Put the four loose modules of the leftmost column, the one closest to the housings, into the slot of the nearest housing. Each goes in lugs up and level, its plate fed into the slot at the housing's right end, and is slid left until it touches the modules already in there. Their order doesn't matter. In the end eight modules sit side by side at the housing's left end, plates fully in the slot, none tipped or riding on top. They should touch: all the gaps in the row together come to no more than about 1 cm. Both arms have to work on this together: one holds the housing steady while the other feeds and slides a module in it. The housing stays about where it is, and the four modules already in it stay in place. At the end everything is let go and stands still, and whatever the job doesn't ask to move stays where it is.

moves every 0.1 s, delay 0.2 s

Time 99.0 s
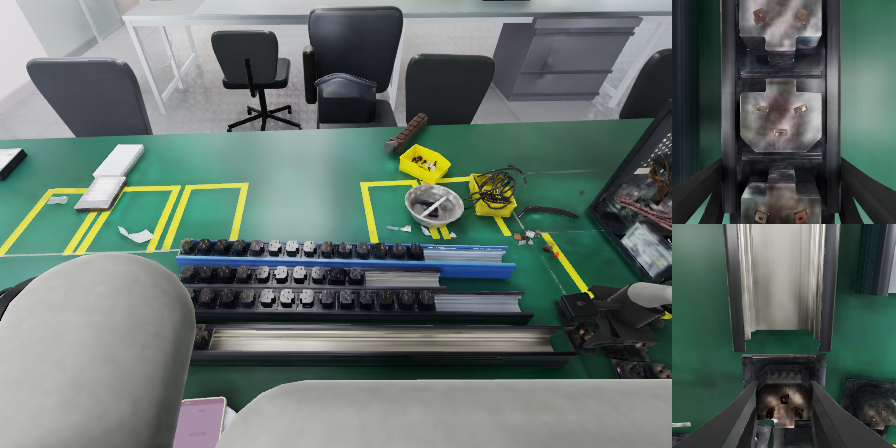C545 R619654323481598501501499600032e624541260 L398661323543590499499499400062e415574259

R496498500
R497497500
R496497500
R495497500
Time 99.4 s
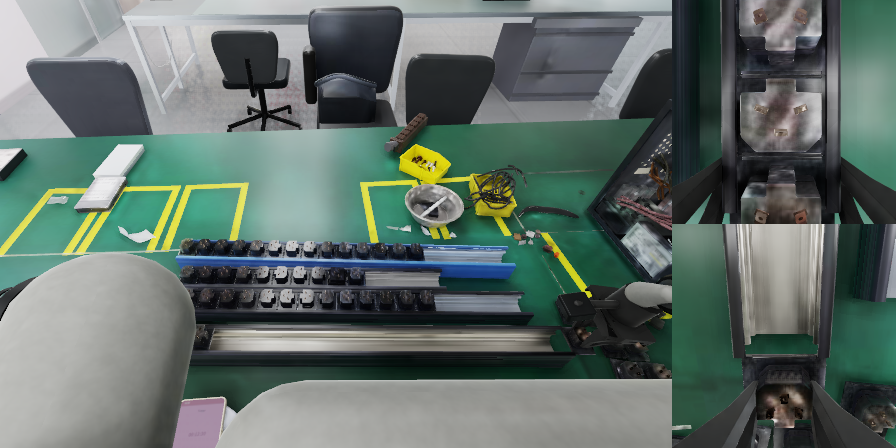C545 R618654323481598501501499600032e624541260 L398661323543590499499499400062e415574259

R495498501
R498499501
hold
hold
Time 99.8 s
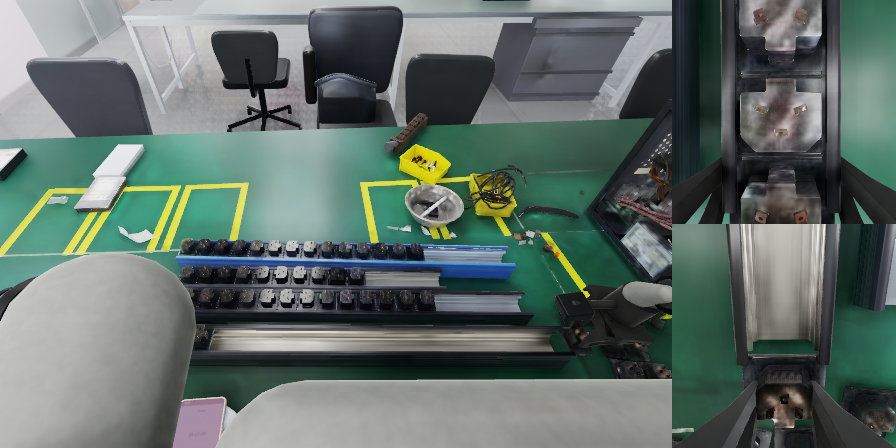C545 R617654323481598501500499600032e624540260 L398661323543590499499499400062e415574259

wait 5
R494499500500500500508
R489498500
R480498501
R475499500
R470499500
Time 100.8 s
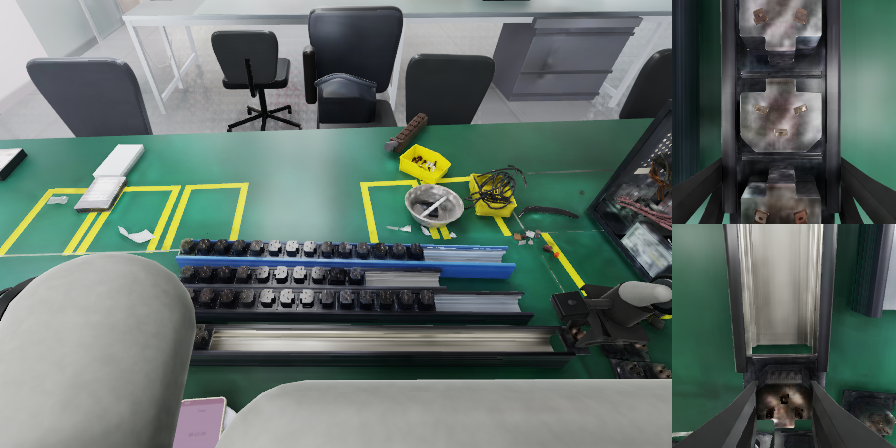C545 R614653323481598501501499600032e623540260 L398661323543590499499499400062e415574259

R466498501
R465498502
R466499502
R466499503
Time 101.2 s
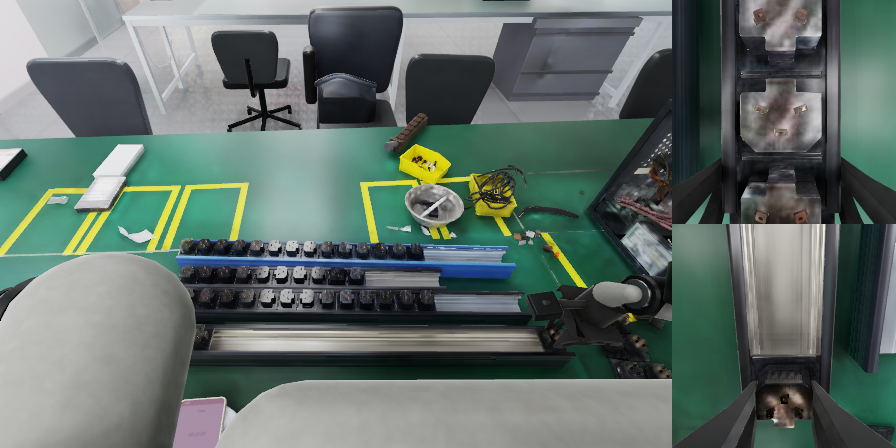C545 R603653323481598500502500600032e623540260 L398661323543590499499499400062e415574259

R464498503
R465498502
R465498501
R466498502
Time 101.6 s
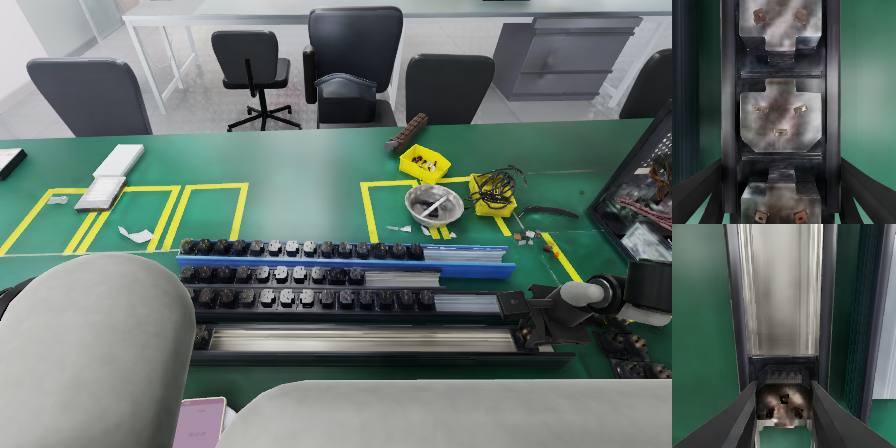C545 R590653323481598501502500600032e623543261 L398661323543590499499499400062e415574259

R465498502
R465498502
R464498501
R465498501
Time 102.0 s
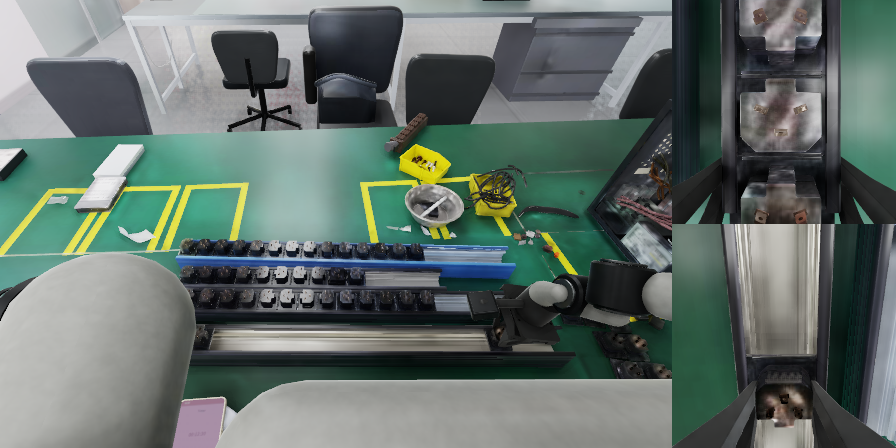C545 R578653323481598501502499600032e622549263 L398661323543590499499499400062e415574259

R464498501
R463498501
R463498501
R463497501
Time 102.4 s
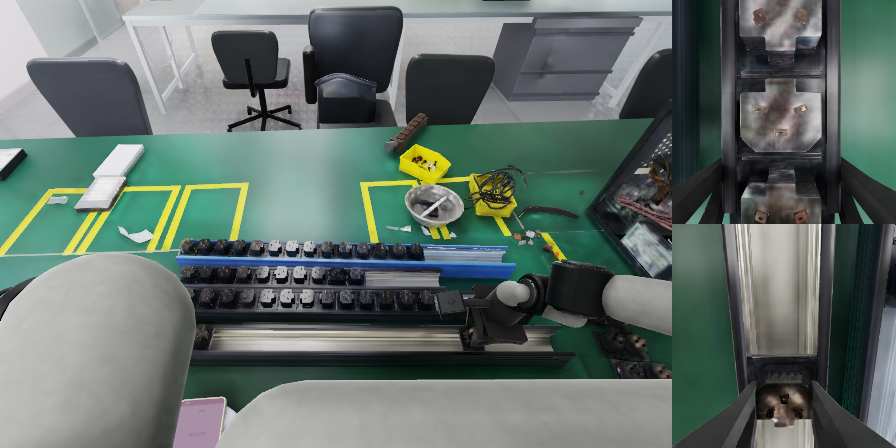C545 R565654323481598501502499600032e619556266 L398661323543590499499499400062e415574259

R462497501
R461497502
R462497502
R464497502
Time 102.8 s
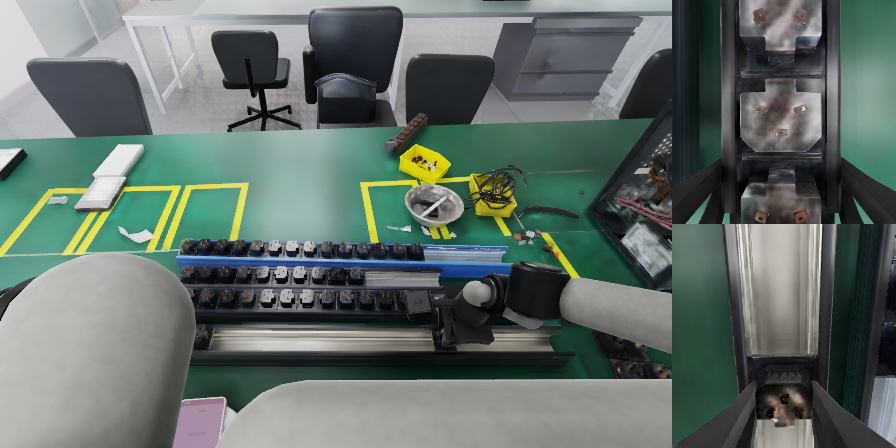C545 R551654323481598501502499600032e615564270 L398661323543590499499499400062e415574259

R465497503
R466497503e482511518
R466496502e481510518
R468496504
